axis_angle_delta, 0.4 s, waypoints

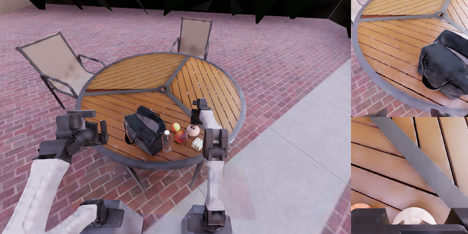R 566 -200 74, 51 13 -85, 1 -99 -14, 28. L 276 279 307, 76 7 -65, 10 -100 0, 74. Camera -56 -70 883, 65 0 -76, 5 -100 3

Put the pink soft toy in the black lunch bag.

right position: 0.7 2.0 9.0; rotation: 0.08 -0.95 0.29 7.1; gripper: 1.6
left position: 0.0 0.0 0.0; rotation: 0.06 -0.99 0.13 0.1
